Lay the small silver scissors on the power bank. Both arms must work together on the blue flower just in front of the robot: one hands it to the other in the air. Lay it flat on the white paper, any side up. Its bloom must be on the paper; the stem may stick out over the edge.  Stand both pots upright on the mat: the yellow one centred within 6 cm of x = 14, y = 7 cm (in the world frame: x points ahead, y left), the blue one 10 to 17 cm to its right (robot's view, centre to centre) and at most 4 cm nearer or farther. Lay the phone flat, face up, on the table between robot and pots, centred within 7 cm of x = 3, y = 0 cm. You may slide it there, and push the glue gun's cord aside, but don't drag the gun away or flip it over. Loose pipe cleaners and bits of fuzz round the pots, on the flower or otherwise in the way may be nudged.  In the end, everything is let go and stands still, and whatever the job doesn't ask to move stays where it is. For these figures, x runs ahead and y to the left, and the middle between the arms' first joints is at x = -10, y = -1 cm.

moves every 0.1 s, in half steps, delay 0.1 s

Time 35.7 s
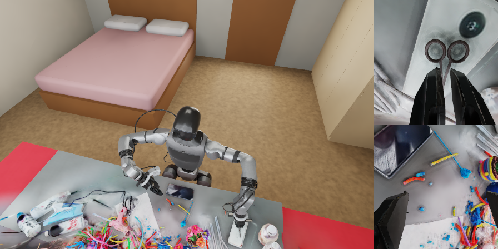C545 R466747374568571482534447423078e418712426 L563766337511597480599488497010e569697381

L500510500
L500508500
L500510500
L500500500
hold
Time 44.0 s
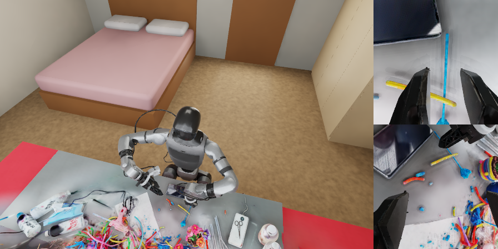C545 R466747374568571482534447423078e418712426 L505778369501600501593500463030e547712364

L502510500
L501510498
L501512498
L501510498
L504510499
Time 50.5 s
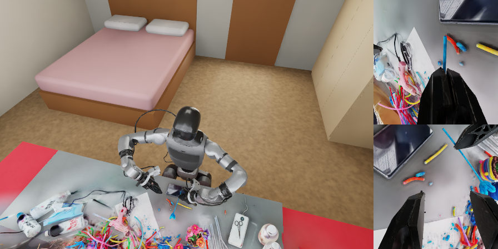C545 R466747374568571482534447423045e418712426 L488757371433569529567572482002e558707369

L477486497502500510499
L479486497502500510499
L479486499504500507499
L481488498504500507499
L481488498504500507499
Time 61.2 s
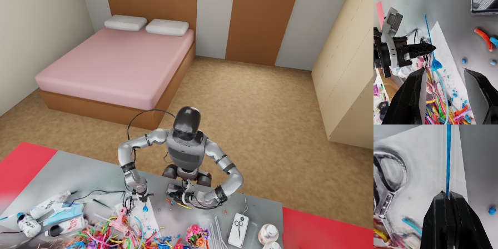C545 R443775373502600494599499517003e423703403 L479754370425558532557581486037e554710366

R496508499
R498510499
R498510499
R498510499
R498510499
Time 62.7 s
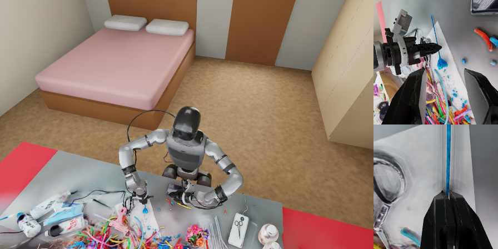C545 R443780372502600493599499517003e424706403 L479754370425558532557581486037e554710366

R500500500
hold
hold
R500498502
R500496502
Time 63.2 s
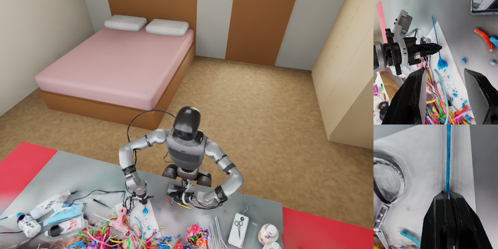C545 R442780372502600493599499517003e424706402 L479754370425558532557581486037e554710366

R500496500
hold
R502496500500502498526
R502496500502502500526
R502462500502502500518
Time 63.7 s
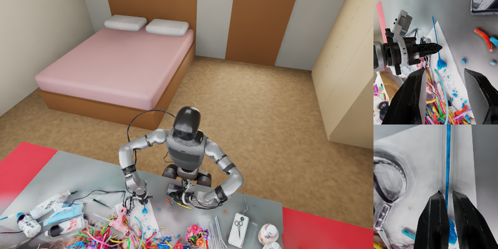C545 R442780372502600493599500516024e424704403 L479754370425558532557581486037e554710366

R502428500
R489428507501516498540
R482446512501532496540
R473458515501544496539
R472456511499546496520
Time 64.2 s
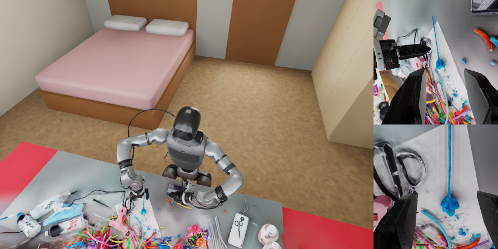C545 R437767374499600494600501500071e422698407 L479754370425558532557581486037e554710366

R471456509499546496508
R470458511499546496500
R468460512501546496500
R466460512501548498500
R463460511501548498500
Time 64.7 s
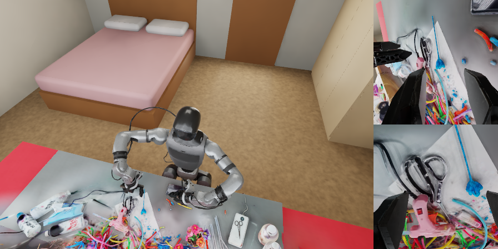C545 R429758375497600494594501466079e420692415 L479754370425558532557581486037e554710366

R463460511501548498500
R463458511499548496500
R463458511499550496500
R477474507500532498500
R492490502501516498500
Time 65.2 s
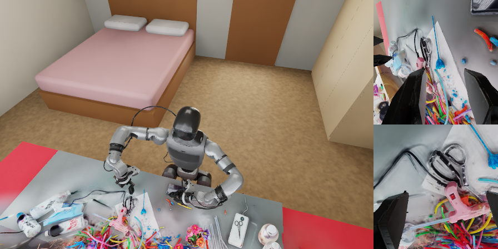C545 R420749378495600495577501437079e420689420 L479754370425558532557581486037e554710366

hold
hold
hold
R501498496
hold
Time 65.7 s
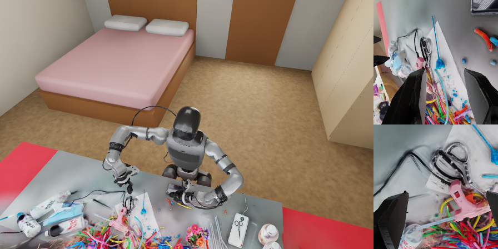C545 R420749378496600496576501435079e420689420 L479754370425558532557581486037e554710366

hold
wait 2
L500498502504498501500e502502501
L498494509516494507500e507508504
L494484518532486515500e512516509
L492474520549478524500e518524514
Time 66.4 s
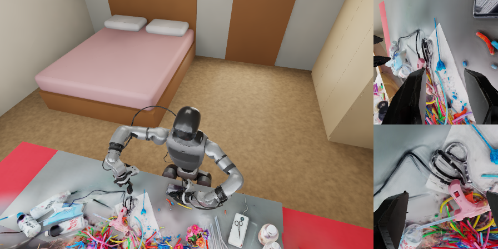C545 R420749378496600496576501435079e420689420 L479753372422553534555584495037e555712367

L492464516562468529500e523530521
L493454506574460534500e527534527
L497448486581450539500e532534532
L507450461585440540500e533532537
L522462437587430539500e535530543
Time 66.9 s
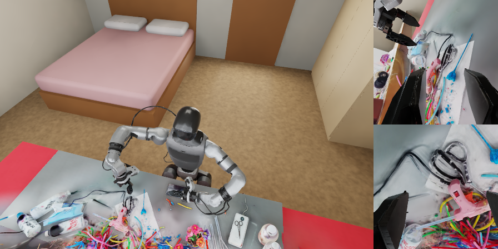C545 R420749378496600496576501435079e420689420 L478745372404514523525579556037e561718374

L540478417587422537500e536526547
L562500405583416532500e534520550
L583522400578412527500e534514550
L601544406572412520500e532508548
L613560420565416514500e527504545
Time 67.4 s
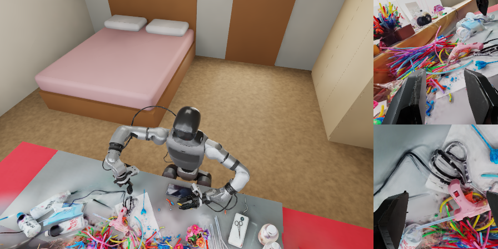C545 R420749377496600496576501435079e420689420 L492748351409497459460528587037e568723384

L617570438557422507500e524498542
L616570459549430501500e521496536
L604564478541442499500e517494531
L582550491530456497500e514492523
L551534500520474497500e508496515
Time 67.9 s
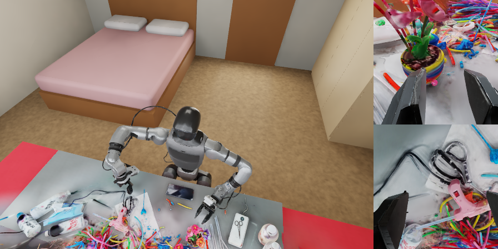C545 R420749377496600496576501435079e420689420 L516762341441517421420500559037e572723391

L524516505510490498500e506496507
L508508508
L502506510
L500506510
L500506510
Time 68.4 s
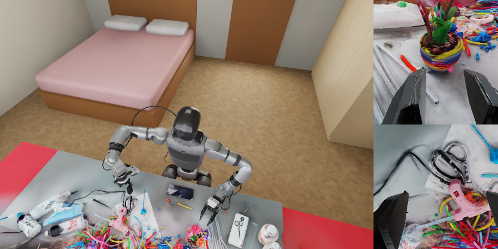C545 R420749377496600496576501435079e420689420 L520763340446520418416498555037e573723393

L501506512
L500506510
L499504506
L499502504
L499502504
hold
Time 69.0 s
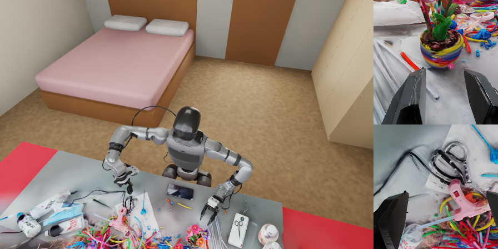C545 R420749377496600496576501435079e420689420 L520764341446521418416498555037e573723393

hold
hold
L500500500500500500540
L500500500500500500540
L500500500500500500528
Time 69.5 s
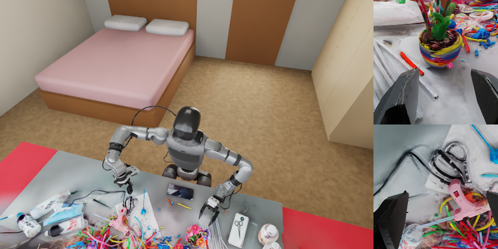C545 R420749377496600496576501435079e420689420 L520764341446521419417498555071e573723393

L500500500500500500509
hold
hold
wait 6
L491502490e495508497
L474508459495500497500e483528490
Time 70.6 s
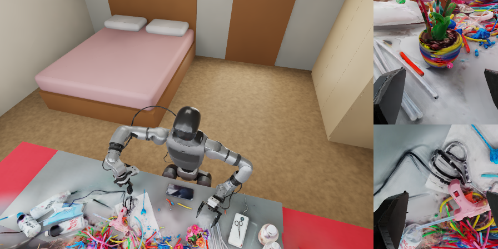C545 R420749377496600496576501435079e420689420 L519764341445521419417498556079e572725392

L455514422493498497500e467550481
L447516397497496497500e452560472
L454514400504492499500e450552473
L472510424506492501500e462534478
L490504457504494501500e479516489
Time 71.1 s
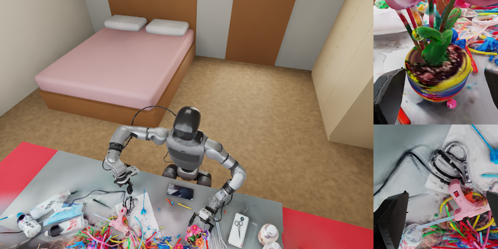C545 R420749377496600496576501435079e420689420 L508768325445521419417499555079e565733388

L501498479
L502494489
L500492490
L500492490
L500494492
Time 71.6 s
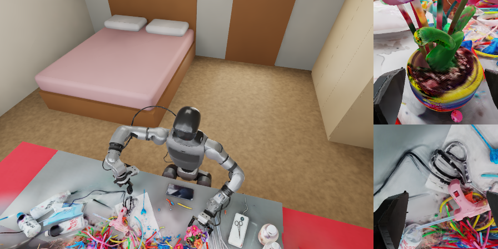C545 R420749377496600496576501435079e420689420 L508768323446522419417498555079e563735387

L501492494
L501494494
L499496496
hold
hold
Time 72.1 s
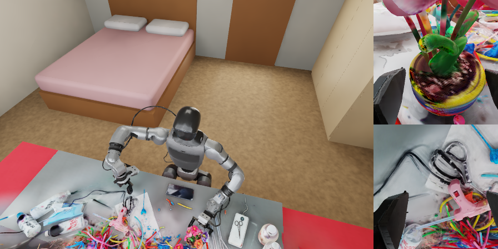C545 R420749377496600496576501435079e420689420 L508767322447521418416498554079e563735387

hold
L496500499491500506500
L495498495482500510500
L496496493478500511500
L501498496485500506500
L502500500494500499500
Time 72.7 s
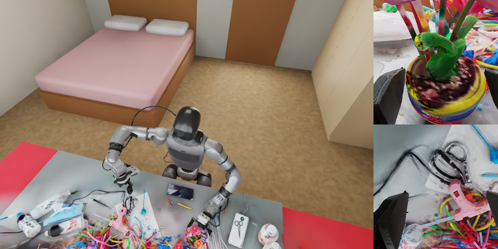C545 R420749377496600496576501435079e420689420 L507767321447510416415497553079e560739388

hold
L501502504
L501502504
L501502504
hold
hold
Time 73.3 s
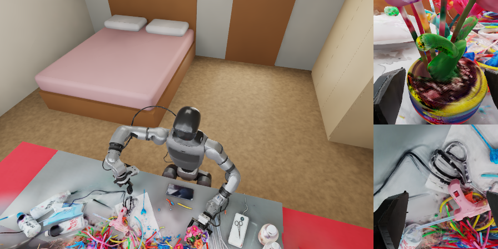C545 R420749377496600496576501435079e420689420 L507767321446509416416498554079e560739388

hold
L499502502500502500460
L499502502500502500460
L500502500500500500460
L500502500500500500460
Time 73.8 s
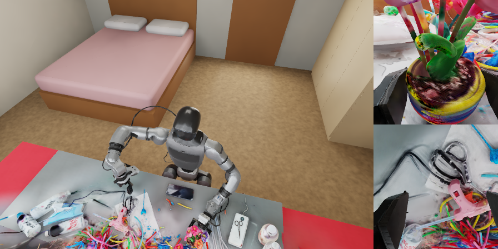C545 R420749377496600496576501435079e420689420 L507767321446509416416498554070e560739388

L500502500500500500460
L503490505
L507478511
L511460522
L513442528
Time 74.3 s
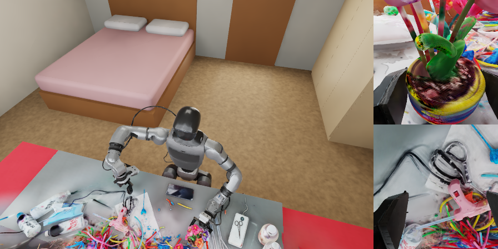C545 R420749377496600496576501435079e420689420 L509765323446511417416500554070e563736389

L514434534
L514432534499500506490
L507450519497500507490
L499470506497500507490
L497484497497498507490
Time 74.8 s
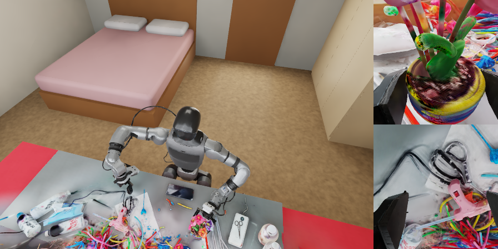C545 R420749377496600496576501435079e420689420 L512756330445511417417499555070e570728391

L501486496
L501488496
L501488496
L501492496
L500494498
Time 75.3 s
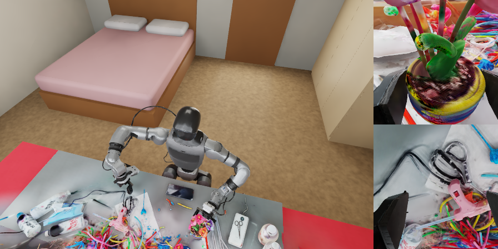C545 R420749377496600496576501435079e420689420 L512754329445509417416498555070e570728391

hold
hold
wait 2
L498502500500502498490e500500500
L493502504500508500490e500502502
L486504509500516500490e499504504
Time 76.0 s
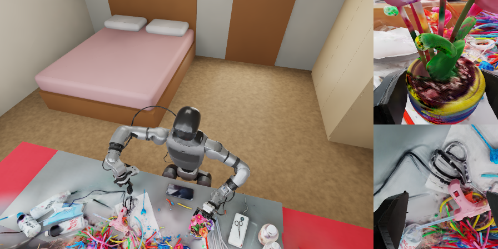C545 R420749377496600496576501435079e420689420 L511754329445508417417498555070e570728392

L481508515498522500490e500508508
L476510522498530500490e498512511
L474510529496536501490e497514513
L476510537496540501490e497514515
L479512542496542499490e497514515
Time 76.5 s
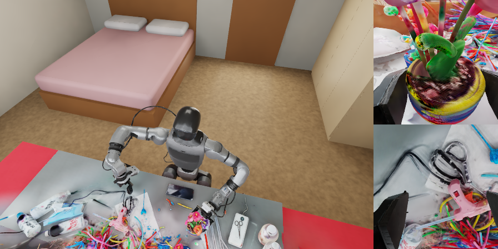C545 R420749377496600496576501435079e420689420 L506756335427507432431497573070e570731394

L482516547496542499490e497514515
L487518550498542499490e497514515
L494522553500542498490e497514515
L500522551501538496490e498512517
L503520549501534496490e497510515
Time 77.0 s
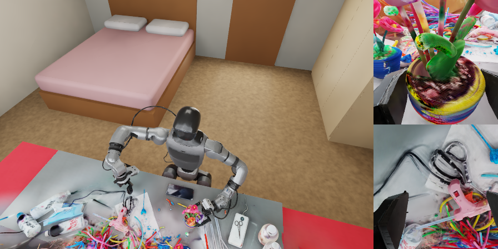C545 R420749377496600496576501435079e420689420 L504760346410507457457497590070e569733397

L504520544501528496490e497508513
L506516536501522498490e498508509
L504512524502516500490e497506507
L503508514502508500490e499504502
L501504506
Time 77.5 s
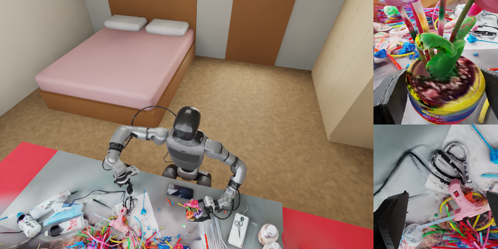C545 R420749377496600496576501435079e420689420 L504763352405509472471497596070e569735399

L501502504
L501504504
L501504504
L501502504
hold
hold
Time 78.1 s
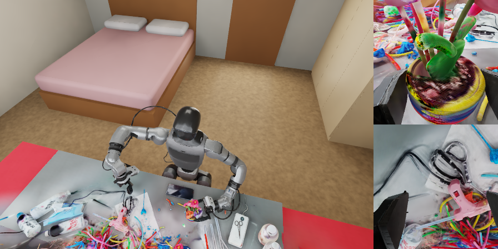C545 R420749377496600496576501435079e420689420 L504763353404509472472497596070e569735399

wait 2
L498506500
L500510500
L500512500
L498510500
L498510500
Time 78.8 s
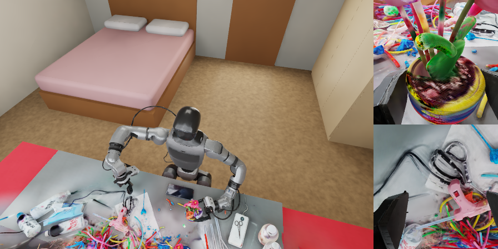C545 R420749377496600496576501435079e420689420 L505764353405510472471497596070e568736400

L498510500
L498512500
L498512500
L498508500
L498508500
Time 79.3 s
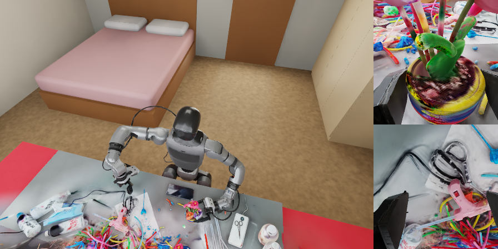C545 R420749377496600496576501435079e420689420 L505767353405510472471497596070e567737399

L498510500
L498508500
L498510500
L499514502
L499516502
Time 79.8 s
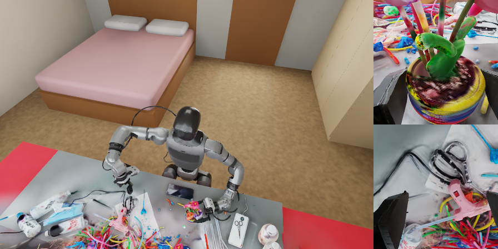C545 R420749377496600496576501435079e420689420 L504767352404507472472498596070e566738399

L500500500500500500490
hold
hold
hold
hold
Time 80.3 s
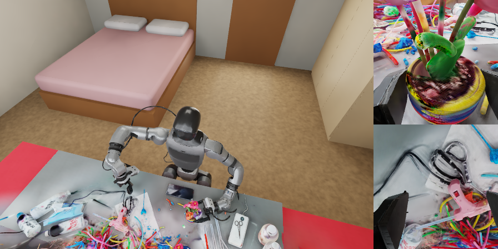C545 R420749377496600496576501435079e420689420 L504767353404507472472498596070e566738399

L501502498501498498514
L500502498501498498511
L527482508501500498509
L553460516
L577434521
